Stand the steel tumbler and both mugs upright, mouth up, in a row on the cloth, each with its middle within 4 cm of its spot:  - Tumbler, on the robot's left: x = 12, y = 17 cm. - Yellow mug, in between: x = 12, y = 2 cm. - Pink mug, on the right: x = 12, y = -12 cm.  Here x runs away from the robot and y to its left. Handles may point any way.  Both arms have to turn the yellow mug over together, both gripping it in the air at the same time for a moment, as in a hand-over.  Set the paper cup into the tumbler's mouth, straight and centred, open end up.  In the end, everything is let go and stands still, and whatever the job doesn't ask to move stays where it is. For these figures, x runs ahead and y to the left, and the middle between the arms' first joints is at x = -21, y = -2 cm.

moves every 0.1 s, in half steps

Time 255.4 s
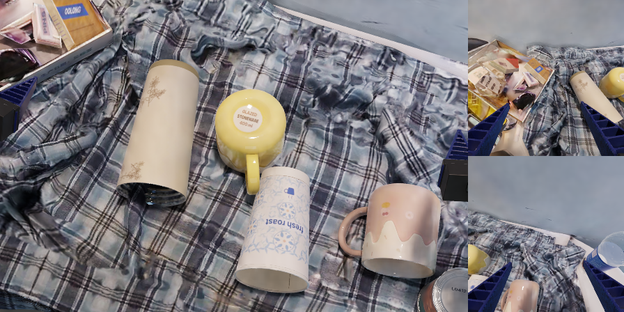C570 R573661315505558581600499495104e561658210 L441665338537560571589497455103e409651231

R488520488496502499500 L520514488495492497500
R473538477493504495500 L540530476489484496500
R465546474489506496500e502502467 L555536469484482491500
R465546478489508496500e516498477 L554532472483478487500
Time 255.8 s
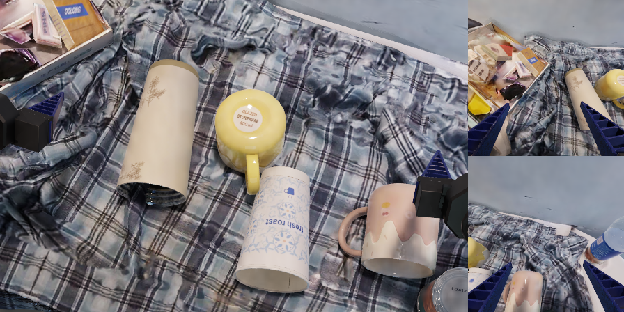C570 R569668311511562578599496490104e559658206 L448671333531564570594489468103e415654229

R470546479486508490500 L552530474483480487500
R467548478482508491500 L552528474485484486500
R467540474484508493500e508498500 L547526477490488490500e506502489
R468532469489506494500e523498494 L545526477493492493500e491498485
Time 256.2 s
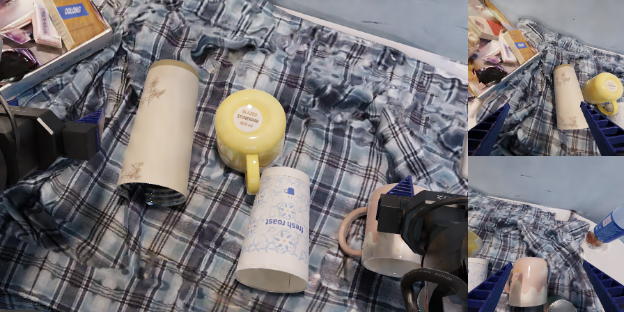C570 R563676307520568570598489483104e559658205 L457677329528568567596479481103e422657228

R472530471495502495500 L538530477493496497500
R472530473 L539528479495496495500
R475528476500500498500e526496477 L535524479497496494500e495498487
R476526478e536494487 L533524480495496497500e482494491
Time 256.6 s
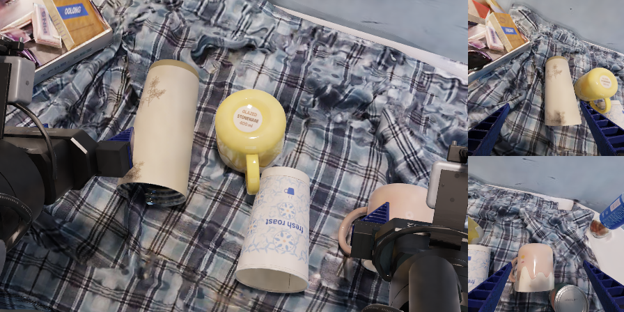C570 R558682301522569569598487482104e562658200 L464682325528569566596475486103e423657224

R478524482 L529522480
R479524484 L529520482498500498500
R483522485e517496493 L526520485497498496500
R483520487e524494498 L524518485e484496499
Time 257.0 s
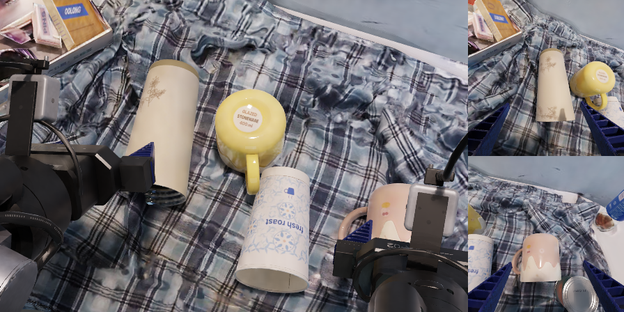C570 R555686298522569569598487482104e564657198 L469685322528570566596474487103e424657223

R491512494 L515512491e469492508
R491510494 L511510492498500500500
R493510493 L513510492
R491512494e515496505 L513508493
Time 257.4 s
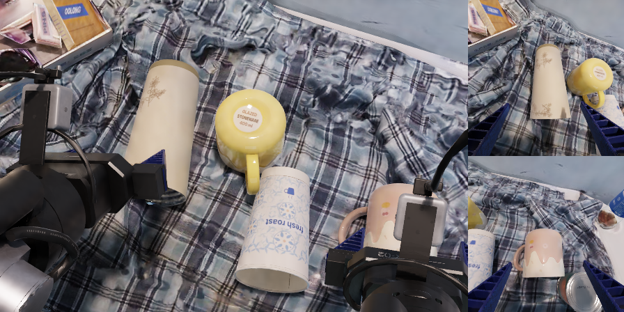C570 R553689296522569569598487482104e566656196 L472687320528570565596473488103e421656223

R493510495e520496508 L509508494e483494507
R495508495 L509508494e479494508
R495508493 L509508494
R497506494 L506506497
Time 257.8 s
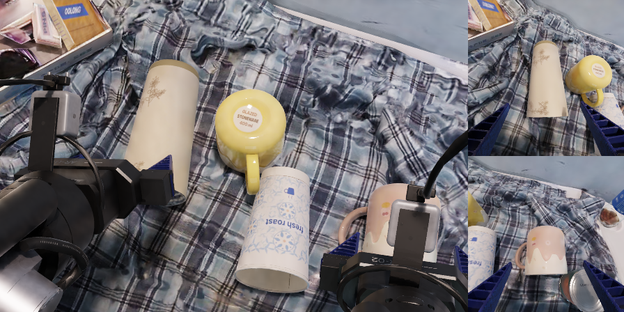C570 R552690295522569569598486483104e568656197 L474689319528570565596473488103e419656224

R497506496 L506506497
R495508497e509498506 L507506495498498498500
R495506497e512498508 L507506495e491496506
L502504498e487496507
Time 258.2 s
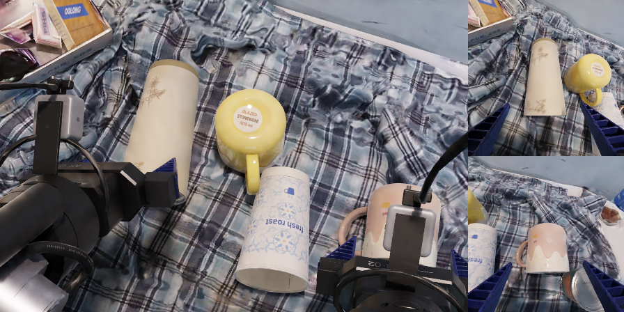C570 R551691295522569569598487483104e570655197 L475690318528571565595472489103e419656224

hold
hold
hold
R504518509 L506520509
R508536519 L511540516
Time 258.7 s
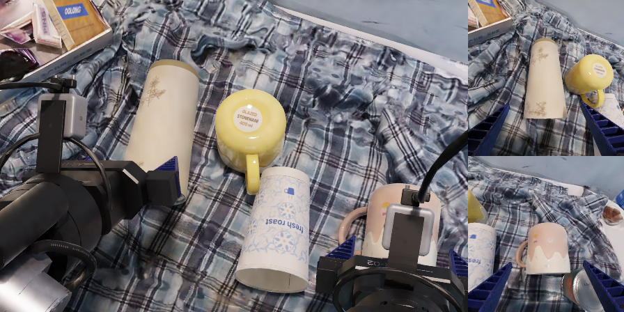C570 R551693296522569569598487483104e570655197 L475692320528571565595472489103e419656225

R513550526 L517556523
R514554532 L520562529
R512538522 L514544520e502500522
R510532521 L512538518e498498523
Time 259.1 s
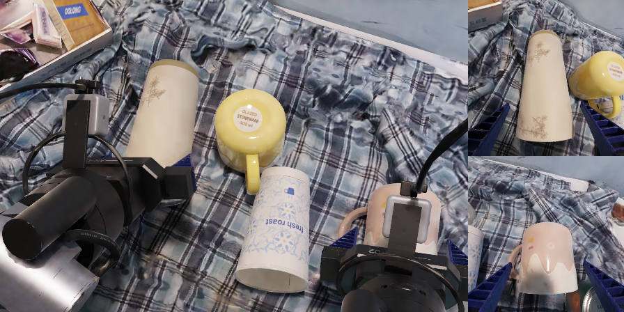C570 R554702301522569569598486483104e571655199 L479702325528571565595472489103e421656228

R508536523 L513540524
R507526515 L509530515
R502518512 L507520507
R501516514 L508520511
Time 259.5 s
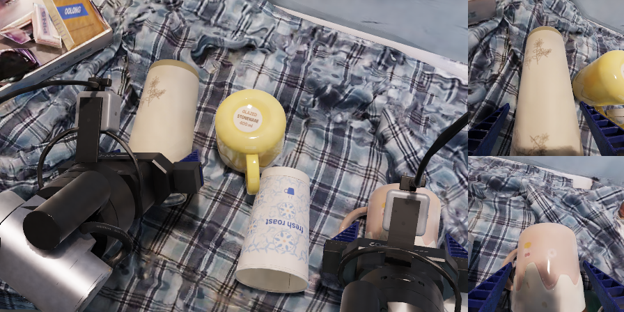C570 R555707303522569569598486483104e571655201 L480707328528571565595472489103e422657231

R502512510502500500460 L507516507500502500460e496498513
R499504504502500500460 L502506502500500500460e491496508
R496500503502500502470e507498503 L500500500500500500467
R496500503500500502479e509498504 L500500500500500500478
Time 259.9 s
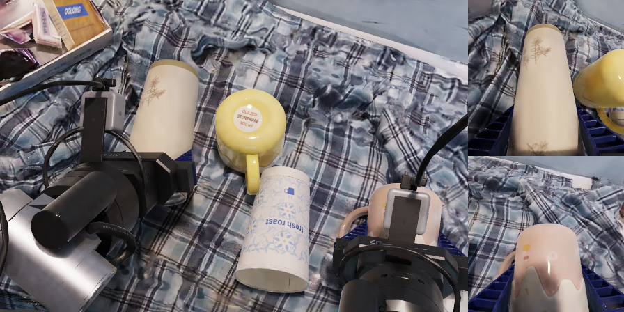C570 R555708304522569569597486482083e571655201 L481709328528571565595472489079e422656232

R496500501500498500478 L500500500500500500478
R498500500500498500478 L500500500500500500478
R498490502 L500488500
R495480505 L500478500
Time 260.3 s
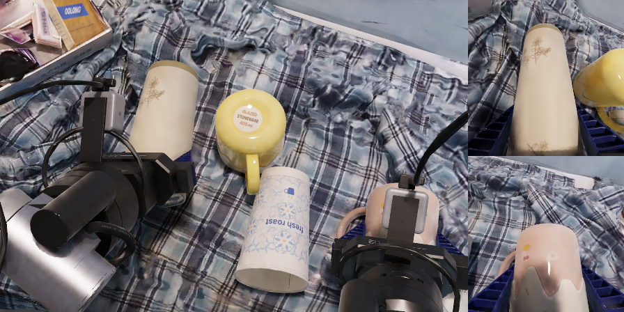C570 R555708304522569569598486483083e572655202 L481708328528571564595472489079e422656232

R490462510 L500460502
R486448515 L501446504
R490462512 L501460506
R496482509 L503482506
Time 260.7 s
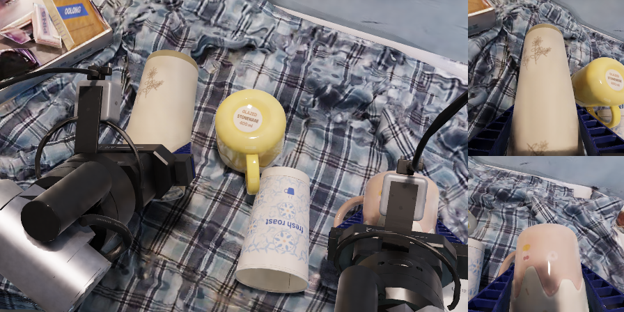C570 R553701306521569569598486483083e571655205 L481701328528571564595472489079e421656233

R500496502 L501496504
R500496502 L501496504
R500496502 L500496502
R500496502 L500496502
R500496502 L500496502
R500496502 L500496502
L500496502
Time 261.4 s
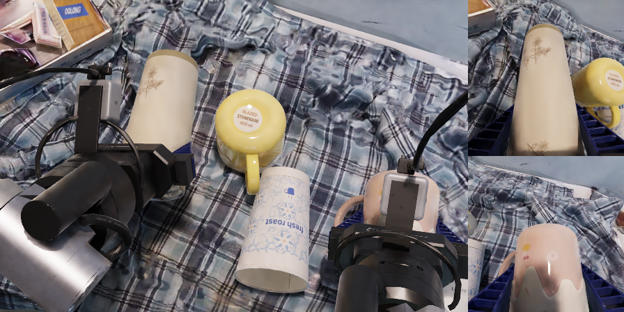C570 R553701306522569569598486483083e571655205 L481701328528571564595472489079e421656233

L498496502
hold
hold
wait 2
R500498502498512513490 L487488484485498497490
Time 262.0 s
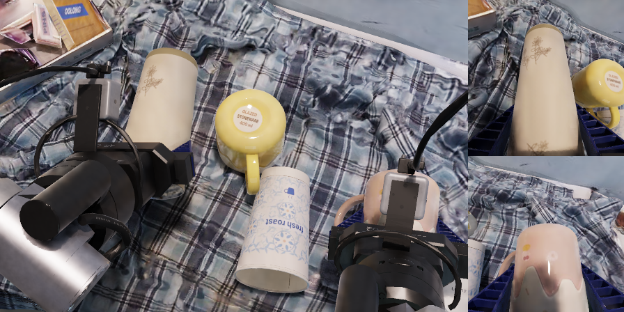C570 R553701306521569569598488482083e571655205 L481701327529572563595471490079e420655234

R500496502498524523490 L475476466470496491490
R503492504497528527490 L468462471468496490490
R504492501497528529490 L469460475468496490490
R507490503499528529490e503498518 L470462481466494490490
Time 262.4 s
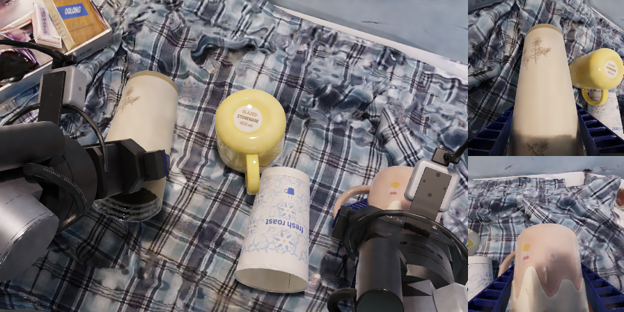C570 R553700306521574564594504466083e566657206 L475696320532583546593464499079e416653239

R504492501497528529490e510496521 L474464482466494492490
R505492503497526527490 L476468482464492494490
R503492504497526527490 L478470482464492494490
R503492504497528527490 L481474483464490494490
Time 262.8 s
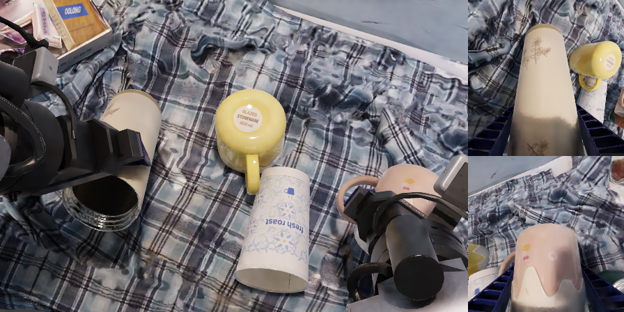C570 R554698306516580558581523446083e566657210 L471689315535591522591461516079e415649251

R505492503497528529490e514496518 L483478483464488494490e475462551
R502494502497528529490e524492518 L488484482464488494490e468458549
R511492502497526525490 L486488482465490498490
R505492503497526527490 L492492479463488497490
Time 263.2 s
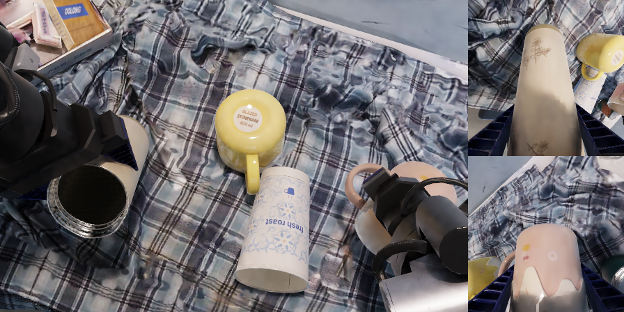C570 R555697307510584554562537431083e568656212 L468685310538593501587464533079e412642260

R505494503497528529490 L493492483463486497490
R502496502497528529490e520494510 L495496483465484496490e486468533
R504496499495528529490e530490511 L497500484465484496490e483466530
R506494501497526525490 L493506487465484498490
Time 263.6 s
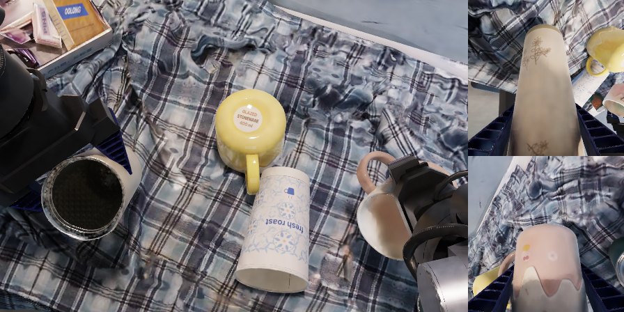C570 R555695307503586551538546420083e569655214 L467684307541589482581473551079e412637266

R504494501497526527490 L497506486463484499490
R502496500495526529490e517494503 L500508488463482497490
R504498499495528529490e525492501 L502510489465482496490e500476524
R507494505497526527490 L500512492465480496490e500474524
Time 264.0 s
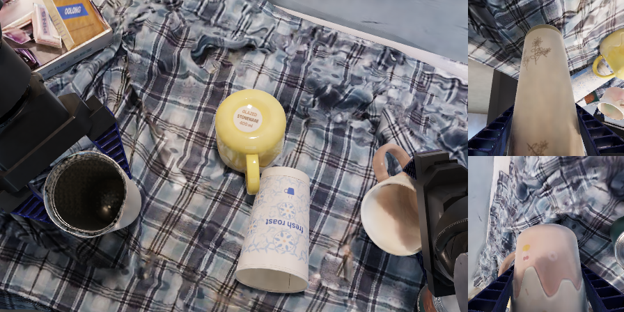C570 R555694307495587548511549413083e571655214 L468686304547581466573485566079e414634271

R503492506497528529490 L495516497465480498490
R505494503497528529490 L497518496469482498490
R502496500497528529490e521494492 L501516496473484495490
R502496500495528529490e528492489 L501512496483492497490e503482516
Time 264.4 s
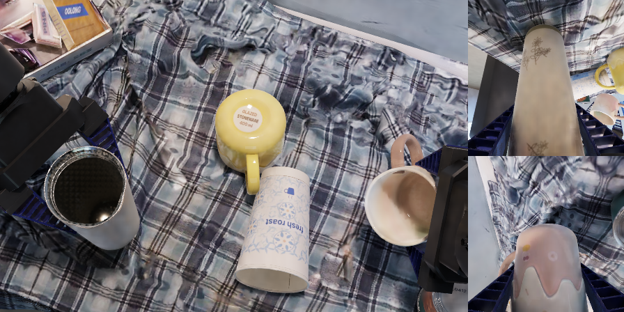C570 R556693307486586548483546413083e571655213 L467689304554572457564498576079e416632274

R505496503497526525490 L502510498494498499490e492480512
R503494506497526527490 L496508499
R501494504498528531490e506500487 L497504496
R503492504498528531490e511498484 L497504496
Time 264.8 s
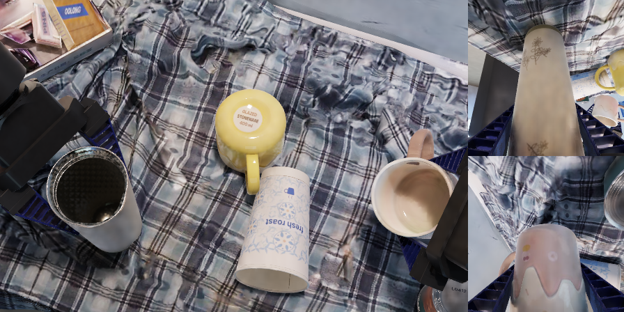C570 R556691308478584550458538418083e571655211 L468690304554572456564499577079e415629276

R506494501497526527490 L498504498e489484506
R505494505499528527490 L498504498e487480507
R501494506499528529490 L496504499
R501494504498528531490e508498480 L498504498
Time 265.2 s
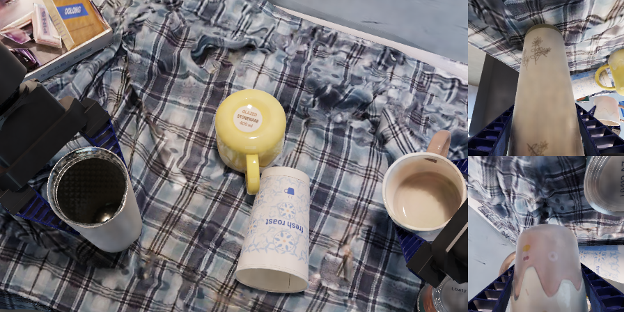C570 R557690308472580553436526428083e569656209 L468690304554571456564498577079e414627277

R503492504498528531490e516496479 L498504498
R506494501497526527490 L498504498
R503494504497528529490 L498504498e491484506
R501492506497528529490 L498504498e489482506
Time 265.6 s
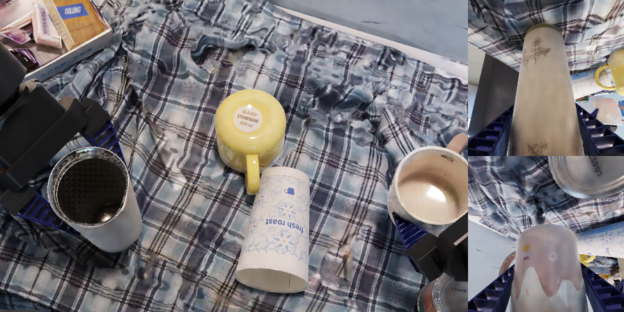C570 R557689309467575557419509442083e569656205 L468690304555571456564498577079e413626277

R501492504497528529490e507498474 L495504497
R501494504501516518490e518494478 L496502499
L496504499
R496498503 L496504499
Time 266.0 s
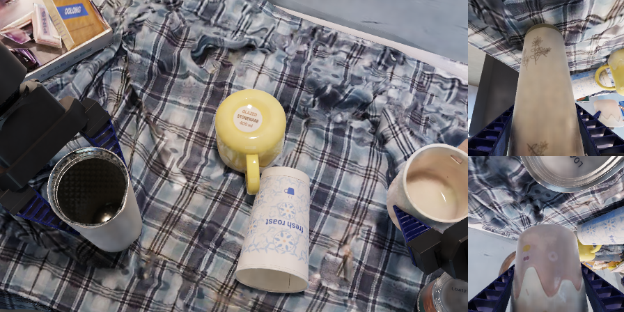C570 R558688309466572560413501450083e570656202 L468690304554571456564498577079e412625277

L498502498
L498502498
L498504498
L496504499
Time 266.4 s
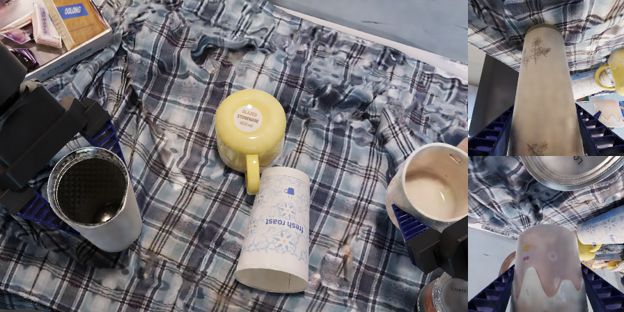C570 R557688309465572561413500450083e570656202 L468690304554571456564498577079e412625277

L498502498
L498502498498500502525
L496502499498500502525
L498500498500500500520
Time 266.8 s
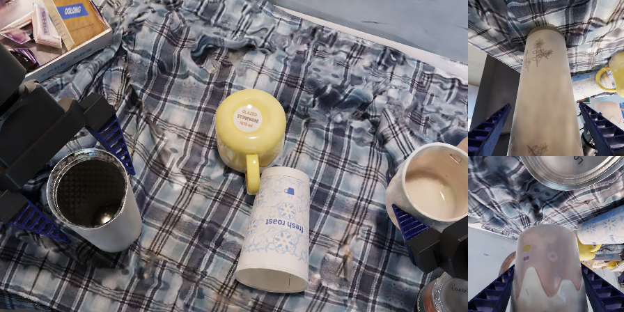C570 R557688309465572561413500450083e570656202 L467690304554572456564499577101e412624277

L500498500
L511474494
L522448486e467472498
L534438477e465468496
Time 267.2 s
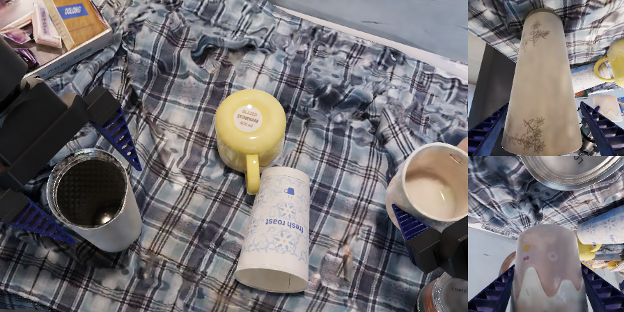C570 R557688309465572561413500450083e570656202 L470685303555571456563499577103e409622277

L537446471
L547450467504504499500
L547454469508502499500
L551462470516504497500
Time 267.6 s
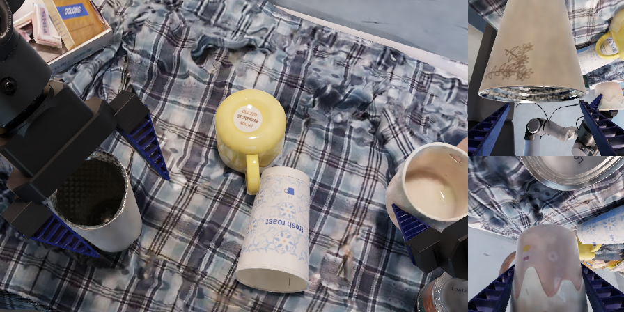C570 R557688309465572561413500450083e570656202 L480674297554574459564496577103e404619275

L551468470524504496500
L554478472530506496500
L554488472533508500500
L552500476535512502500
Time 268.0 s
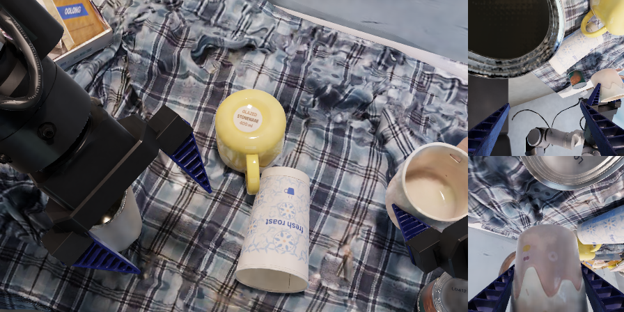C570 R557688309465572561413500450083e570656202 L489670293553580472566482573103e400618273

L549512479535514504500
L546520485534518506500
L543526488530522507500
L535530493528522509500
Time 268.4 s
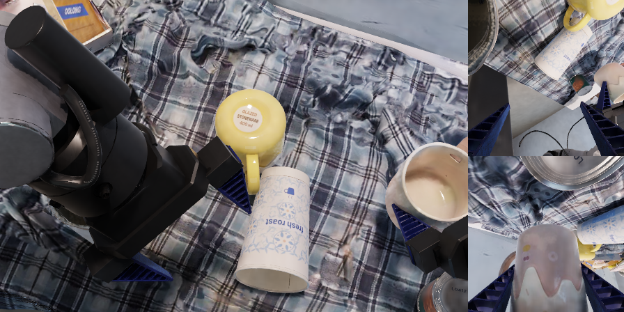C570 R557688309465572561413500450083e570656202 L499676291546588488576467556103e405619276

L530532496526522509500
L524530498524526510500
L522530500524526510500
L521528502524526510500
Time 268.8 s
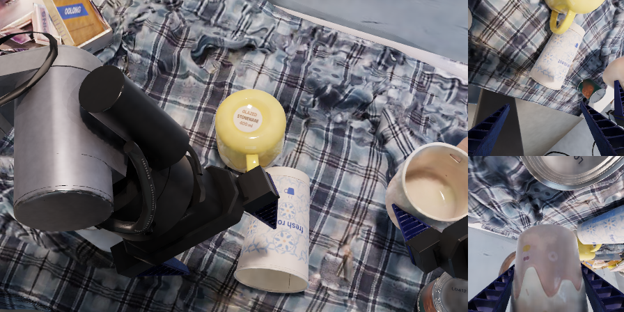C570 R557688309465572561413500450083e570656202 L503682291540592497585464538103e412621279

L518528501522528510500
L516524501520528510500
L516522501518528509500
L510512500511516506500
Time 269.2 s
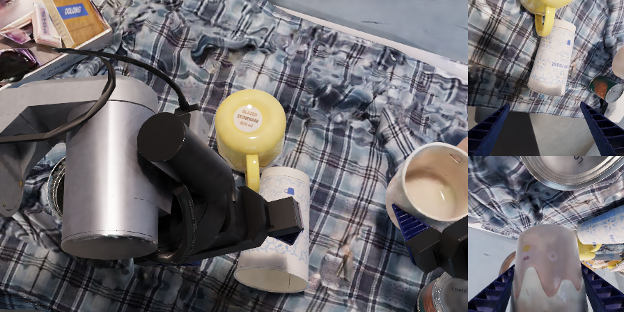C570 R557688309465572561413500450083e570656202 L507687292533594504593466513103e419622282

L508510500511516506500
L511510502513520506500
L510508498511516504500
L506506501509512504500
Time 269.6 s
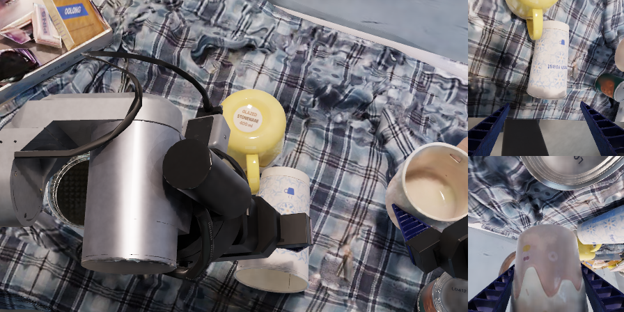C570 R557688309465572561413500450083e570656202 L509689292531595509595469500103e422622283

L510506498509514504500
L512504498509514504500
L510504498507512505500
L510502498507510503500e514510499
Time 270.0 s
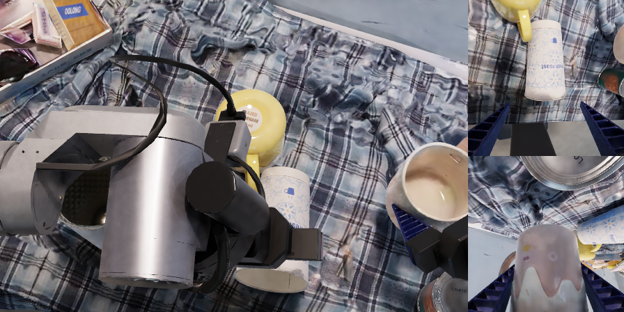C570 R557688309465572561413500450083e570656202 L510690291530595511595471490103e425622284

L504502499e507510497
hold
hold
hold
L504518501
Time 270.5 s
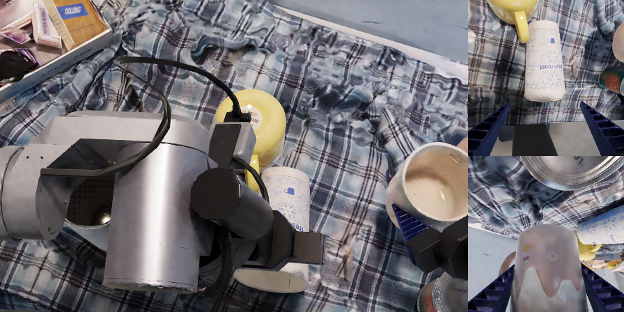C570 R557688309465572561413500450083e570656202 L511690292530595512595472487103e426624284

L509538502
L513558502
L517568503
L515564503
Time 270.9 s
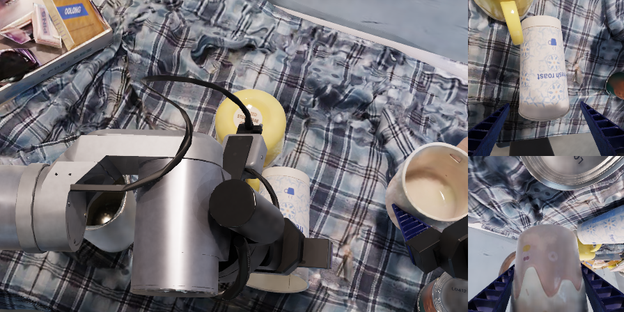C570 R557688309465572561413500450083e570656202 L515701292530595512595472487103e429629282

L511556502
L509542502
L506532501e512522486
L502516502500498500495e506514491
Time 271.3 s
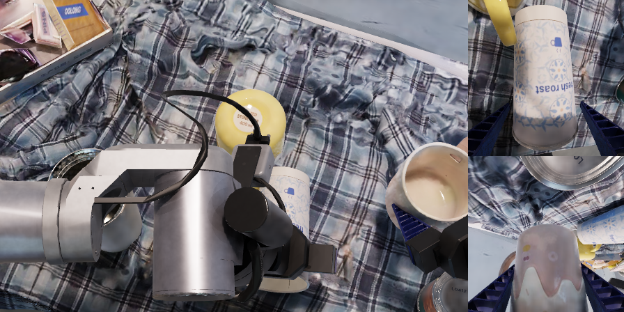C570 R557688309465572561413500450083e570656202 L516709293530595512595472487102e432632279

L500506500498498500495
L500500500500500500494
L500500502500500500494
L500500500500500500494
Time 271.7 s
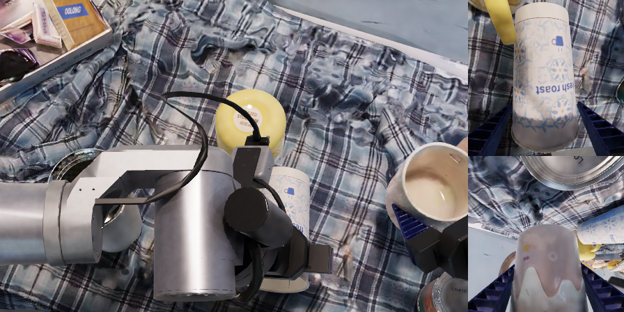C570 R557688309465572561413500450083e570656202 L516709293530595512595472488094e432633279

L498500500500500500494
L498500502500500500494
L500500502500500500494
L500500500500500500494
